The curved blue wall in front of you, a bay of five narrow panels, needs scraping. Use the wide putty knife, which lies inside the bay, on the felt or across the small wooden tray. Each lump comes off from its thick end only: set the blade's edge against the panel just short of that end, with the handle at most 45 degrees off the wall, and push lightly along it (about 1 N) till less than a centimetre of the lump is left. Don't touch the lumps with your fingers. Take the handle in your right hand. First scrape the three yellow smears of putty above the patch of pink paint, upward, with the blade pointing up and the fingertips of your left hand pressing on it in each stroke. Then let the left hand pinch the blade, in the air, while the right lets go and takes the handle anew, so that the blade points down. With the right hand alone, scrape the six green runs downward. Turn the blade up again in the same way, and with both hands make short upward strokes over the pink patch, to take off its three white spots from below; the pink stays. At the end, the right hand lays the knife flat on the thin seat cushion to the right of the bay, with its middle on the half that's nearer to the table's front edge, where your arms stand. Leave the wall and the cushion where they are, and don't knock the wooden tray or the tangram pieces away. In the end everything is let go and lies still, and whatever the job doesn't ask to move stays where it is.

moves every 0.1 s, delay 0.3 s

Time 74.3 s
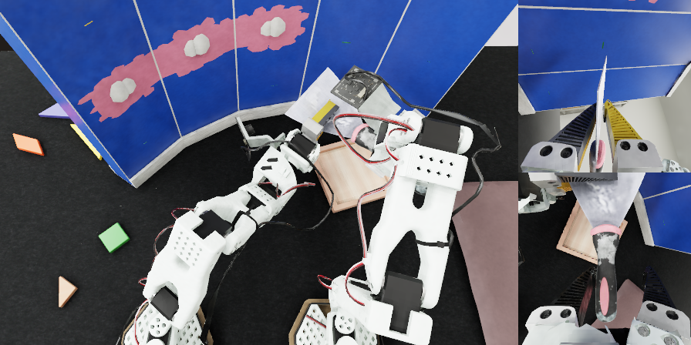C565 R546601307510591541565463567041 L531600323561473575487404475002

R499497499501483490500 L500497500501500499499
R499499500497468482500 L500493500502500497499
R500500500497473485500 L500493500502500497499
R501501500496469483500 L500495500501500497499
R500501500494459477500 L500497500500501497499
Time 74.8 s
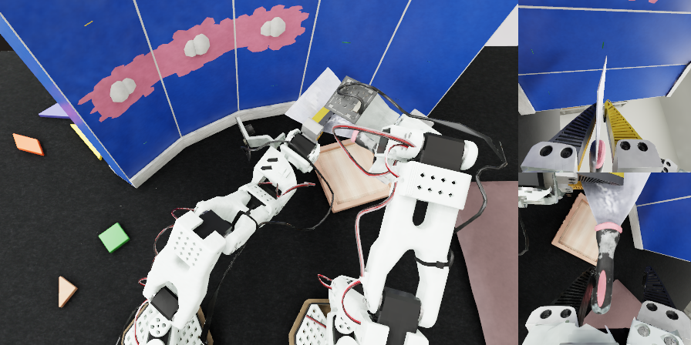C565 R546599306511588547541453578041 L531600323561473575487404475002

R501500500494457476500 L500498501
R502501499494457476500 L500499501500500497499
R502501499493457476500
R502501500493457476500 L501501501500501498499
R502501500492456476500 L501499501500501497499
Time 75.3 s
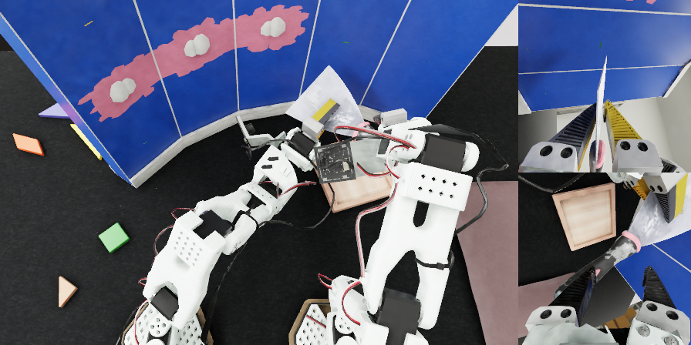C565 R545599306511588547461461583041 L531599324560471574484404475002

R502502499492455476500 L500499501500501497499
R502502499492455476500
R502502499492455476500 L500499501500501497499
R502502500492454476500 L500499500500501497499
R501502499491453476500 L500500501
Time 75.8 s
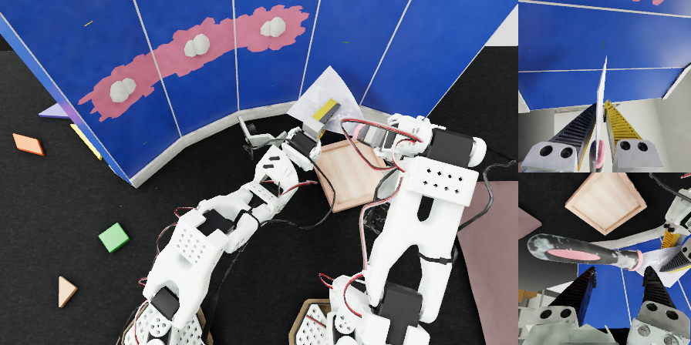C565 R545598306513587548403501523041 L531600324560471574482404477002

R501501499491453476500 L500500501500501498499
R500501500492453476500 L501501501499501497499
R500502500495473486500
R500502500498493497500
hold
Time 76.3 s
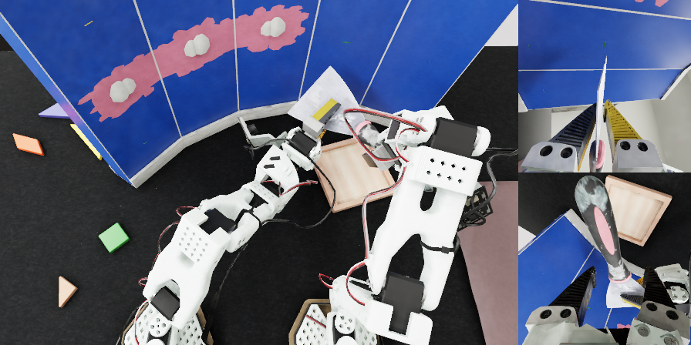C565 R546598306513587547430542442041 L531600325560469574479405478002

R500502500
R500502500
R500502500
hold
hold
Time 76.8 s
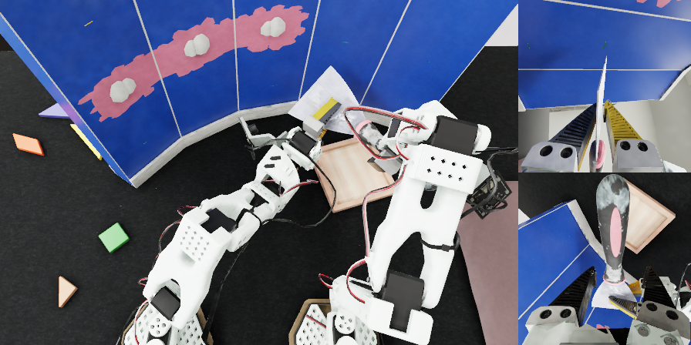C565 R546598306513587547434543438041 L532600325560469574478405478002

hold
R501506501496500501500 L500500500500500499499
R503511502493501502500 L500501500499501498499
R503512502493501502500 L500500500499501497499
R503507501496501501500
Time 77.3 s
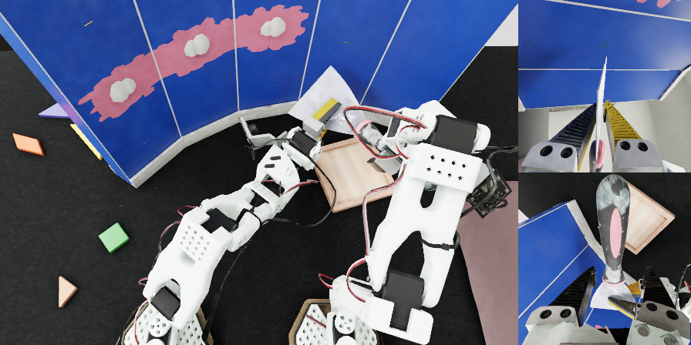C565 R546599306512588545435541437041 L532600325560469574477405478002

R501506501497500501500
R500506502497500501500
R500507502497500501500
R500507502497500501500
R500506502
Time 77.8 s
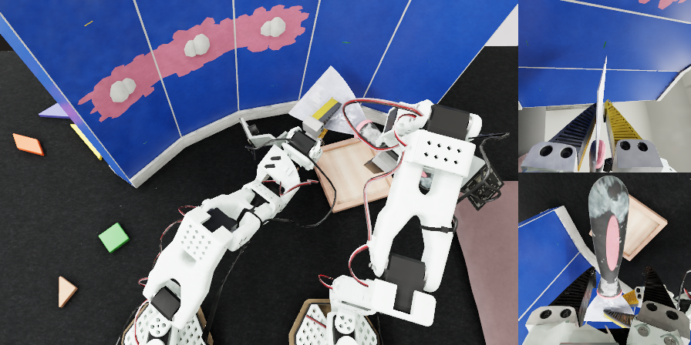C565 R546604307510592537434534433041 L532600325560468573475405479002

R500504501499500500460
R500501501500500500460
R500500501500500500471
R501500501500500500480
R500501500500500500480
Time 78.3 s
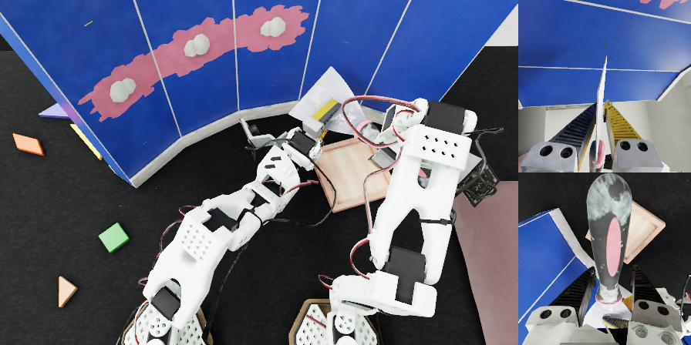C565 R546606308509593535434531432020 L532601325560468573475405479002

R500501500499500500480
hold
hold
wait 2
L500500499500500500521
L499500500500500500521
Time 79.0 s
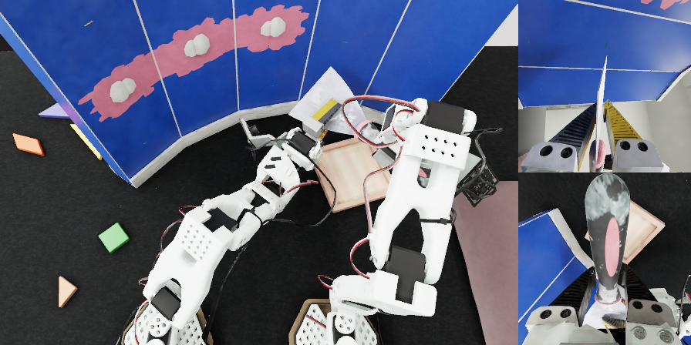C565 R546606308509594534434531432020 L532601325560468574475405479002

L500500500500500500517
hold
hold
hold
hold
L493510491497499506506
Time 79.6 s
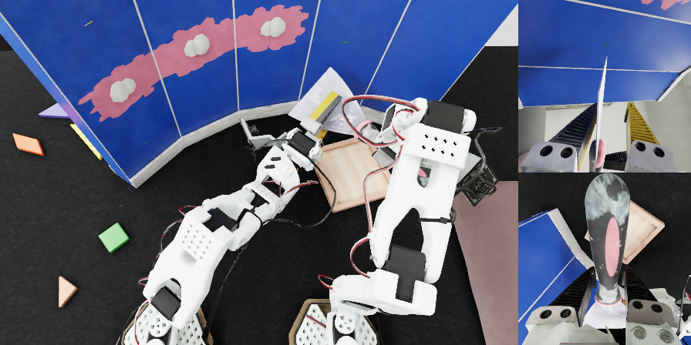C565 R546606308509594534434531432020 L532601325560468574475405480022

L486520482494498512506
L488517485495499511500
R501498500 L487516484493499510500
L482519478489500511500
L487516483491500509500
R495501501504503501490 L489508493497497513473
R490503503508506502490 L488503497501495519473
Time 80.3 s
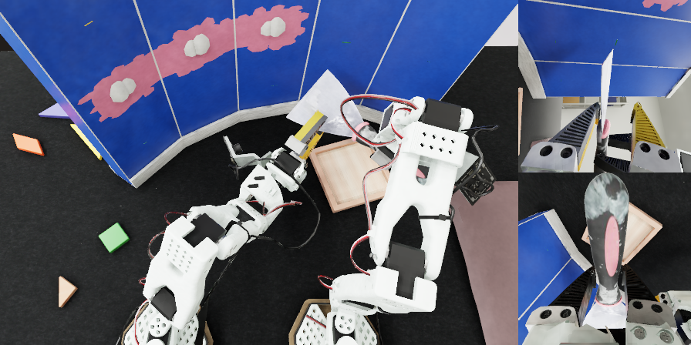C565 R546607308508595532434529430020 L524606316562484577487401489028

R488502504510507503490 L486501498501495522483
R488502505511506503490 L485500499501494522500
R488503505511506504490 L486499500502495521500
R487503505510506504490 L488500500502496521500
R487503506510505505490 L489498502502497521500
